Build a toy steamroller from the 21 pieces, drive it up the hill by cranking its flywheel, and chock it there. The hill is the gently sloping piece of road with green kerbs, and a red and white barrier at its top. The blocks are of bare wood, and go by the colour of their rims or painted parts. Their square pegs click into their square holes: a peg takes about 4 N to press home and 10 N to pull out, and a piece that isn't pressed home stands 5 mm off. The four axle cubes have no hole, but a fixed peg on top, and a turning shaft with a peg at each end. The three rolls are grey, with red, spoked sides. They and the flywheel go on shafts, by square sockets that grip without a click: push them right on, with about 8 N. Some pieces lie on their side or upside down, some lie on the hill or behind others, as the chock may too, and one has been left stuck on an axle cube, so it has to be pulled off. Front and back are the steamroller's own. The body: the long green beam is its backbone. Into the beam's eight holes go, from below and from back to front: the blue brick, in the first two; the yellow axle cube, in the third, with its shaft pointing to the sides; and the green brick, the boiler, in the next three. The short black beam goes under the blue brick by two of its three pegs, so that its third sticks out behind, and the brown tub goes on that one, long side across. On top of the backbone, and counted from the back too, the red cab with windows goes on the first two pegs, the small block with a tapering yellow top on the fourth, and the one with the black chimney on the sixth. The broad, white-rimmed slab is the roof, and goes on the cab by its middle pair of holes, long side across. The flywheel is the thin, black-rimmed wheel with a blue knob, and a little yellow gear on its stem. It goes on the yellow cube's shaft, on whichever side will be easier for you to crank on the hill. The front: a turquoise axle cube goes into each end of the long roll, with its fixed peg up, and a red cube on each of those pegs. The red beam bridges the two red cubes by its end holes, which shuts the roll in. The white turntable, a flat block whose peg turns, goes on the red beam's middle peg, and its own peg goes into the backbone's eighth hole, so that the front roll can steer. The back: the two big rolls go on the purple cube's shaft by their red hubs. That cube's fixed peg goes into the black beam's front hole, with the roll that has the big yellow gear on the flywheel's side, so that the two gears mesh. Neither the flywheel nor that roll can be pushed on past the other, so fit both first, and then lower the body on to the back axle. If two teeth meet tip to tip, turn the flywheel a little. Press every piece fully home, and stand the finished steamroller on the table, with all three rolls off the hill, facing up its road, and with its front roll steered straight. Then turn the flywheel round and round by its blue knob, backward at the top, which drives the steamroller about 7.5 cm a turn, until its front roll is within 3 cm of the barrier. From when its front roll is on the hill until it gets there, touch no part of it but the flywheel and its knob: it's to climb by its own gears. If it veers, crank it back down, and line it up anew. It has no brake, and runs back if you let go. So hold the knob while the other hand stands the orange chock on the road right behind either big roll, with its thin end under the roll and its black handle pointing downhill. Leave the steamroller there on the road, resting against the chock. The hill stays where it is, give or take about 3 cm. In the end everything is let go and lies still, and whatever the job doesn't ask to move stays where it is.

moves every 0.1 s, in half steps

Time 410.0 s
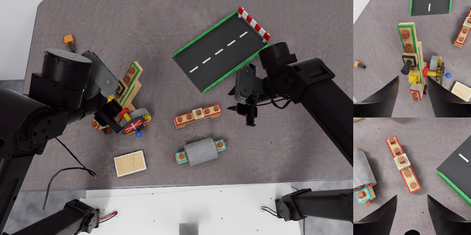C573 R540655313451587511517497599044 L462620306515585551562533429040

R582474506503564492500 L555508525492558538500
R581476502505564496500 L556512521493558535500
R580476500506564498500 L560518519493558535500
R579478498508566499500 L561524516494558533500
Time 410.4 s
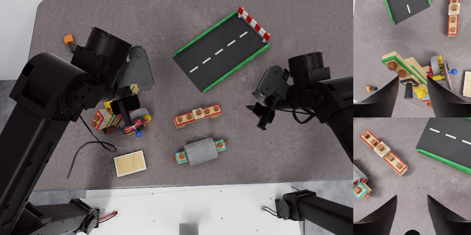C573 R555650312460587530553495585044 L474622311513589543524539411040

R579480498508566499500 L561528516494558533500
R579480494510566503500 L561532512494558533500
R579480492512566504500 L562536509492558533500
R577482488513568506500 L562540503491558532500
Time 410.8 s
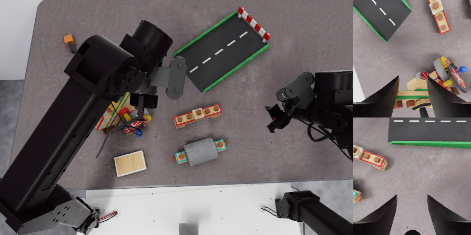C573 R567648309472585545579493561044 L484626314510592537488538408040

R577482488513568506500 L561546501490558530500
R576484486516568507500 L561550497492558529500
R575484483518566508500 L561552495492558529500
R570484482519562510500 L559556491492558527500
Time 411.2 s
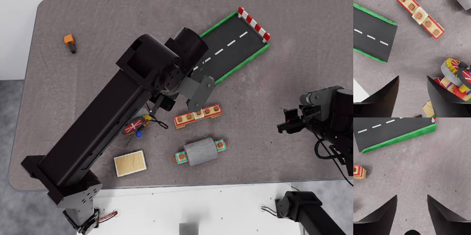C573 R581646304490579561598496521044 L498636315506595530446528420040

R565486484519558510500 L558560487490558528500
R551488488516546507500 L557562486490556528500
R542488492514536503500 L555566482490556528500
R528488499511522500500 L552570479489556526500
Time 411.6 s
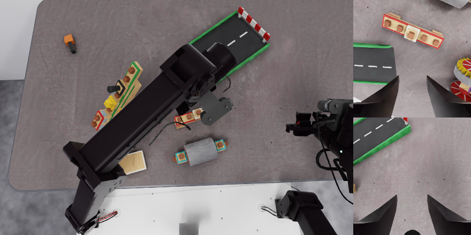C573 R588645301501574567600501497044 L510647313501597524419515444040

R519490503506512498500 L549572478491556525500
R513492506506508498500 L540576482491548521500
R511492506505506496500 L533578485492538518500
R510490504505506496500 L514572492494522511500
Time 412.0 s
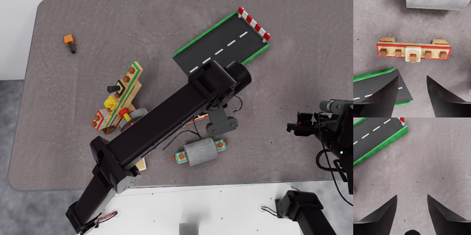C573 R588645301502574567600502495044 L517660311496598521406503467040

R511490506505506496500 L500564496497510508500
R509492505503504497500 L497536499
R505496502 L498510501
L497504497
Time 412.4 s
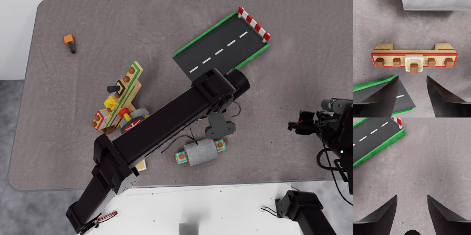C573 R589644301504573568600500493044 L518665311495598521405502470040

L494504496
L494506496
L493506494
L493506494
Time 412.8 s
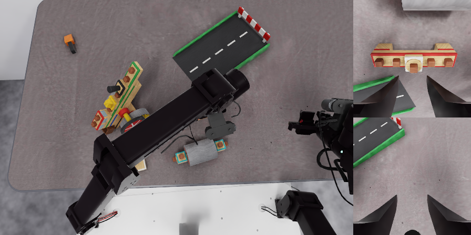C573 R590644302505573568600500493044 L518666311495598521405501470040

L496504495
hold
hold
hold
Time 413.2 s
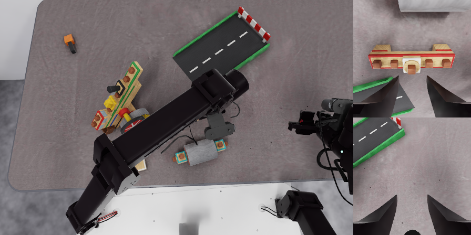C573 R590644302505573568600500493044 L517666310494598520405500470040

hold
L502518504
L502532506
L504532505502498499500
L504526505
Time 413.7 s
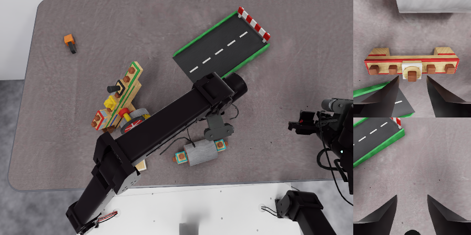C573 R590644302505573568600500493044 L517670310493598520405500470040

L502522506
L502518506
L502516506
L500516506
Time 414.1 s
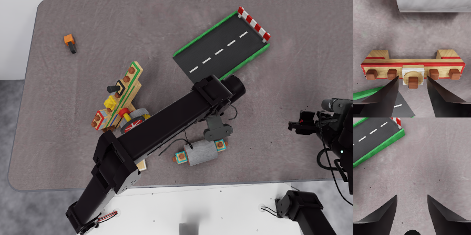C573 R590644302505573568600500493044 L517674311494598520405500470040

L500512504
L502512504
L500514504
L499512503
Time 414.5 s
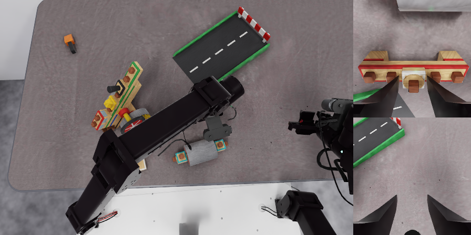C573 R590644302505573568600500493044 L517676311494598521405501469040

L501508502
L501504502500500500460
L501504502500500500460
L501502502500500500470
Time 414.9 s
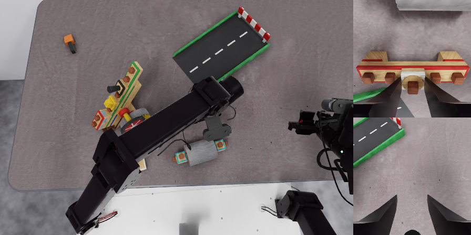C573 R590644302505573568600500493044 L517676312494598521405501469031

L500502500500500500470
L500502500500500500470
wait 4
R490512502495488498513 L503474501
R479526502487474494513 L503446503
R466542501477456492507 L503416481
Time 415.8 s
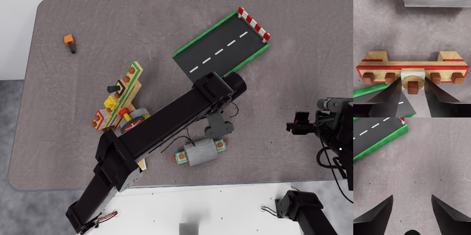C573 R588647302501576565600497501056 L518670312495598521405501469031

R455550497473444492500 L501402459
R451550492474438493500 L502412426
R450548488475436497500 L502420409
R448546484477434501500 L499430401
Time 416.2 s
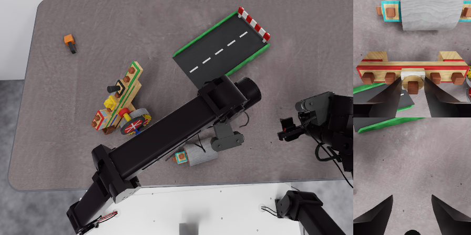C573 R581656301484586548593496538056 L520656299494598520404501471031

R446544483478434505500 L495436398
R444542479481432508500 L488456408500496500490
R445538475483432511500 L486474417
R443534471487432516500 L489502453
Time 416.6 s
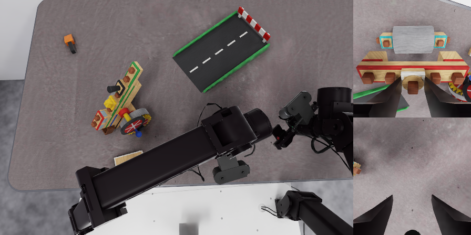C573 R572664298466590528570505571056 L518650282493598519404499471031

R442530469489432522500 L496522484
R442526469490432528500 L503518501502498495490
R442522468491434532500 L503500503504498494490
R441516466495436536500 L501488502504500494490
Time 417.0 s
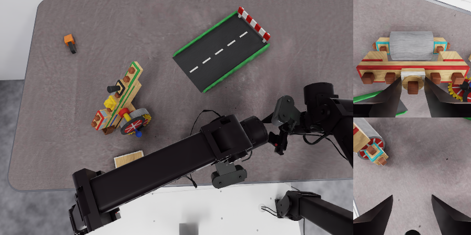C573 R563670295447585505535516592056 L518653281494598520405500470030

R440512464498438542500 L498488501
R441506466502442547500 L499490503
R442500468504446552500 L499490503
R442498474509452559500 L498490501
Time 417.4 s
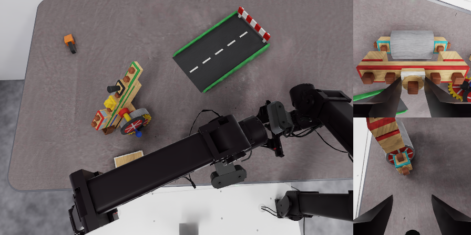C573 R554673291429568485495517598056 L518653281495598520405501470030

R443496476510458563500 L500494500
R442504480513470558500
R444510484510478552500
R455520486505490535500
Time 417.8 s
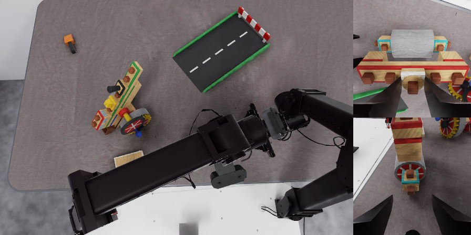C573 R545676289415546474473503596056 L518652281495598521405502470030

R464524486500498517500
R479512491497502508500
R489500494491502506500
R494492491490504506500
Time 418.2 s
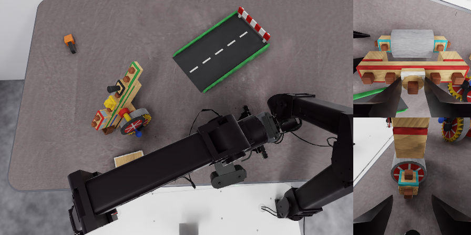C573 R542679288414544475471498596056 L518652281495598521405502470030

R495492489489504505500
R495492489489502505500
R495492493489502505500
R497494493491502504500
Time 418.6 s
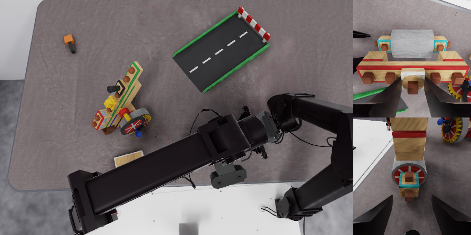C573 R542679288413542474472500596056 L518652281495598521405502470030

R497496493494502502500
R498498496
hold
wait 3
L502512499
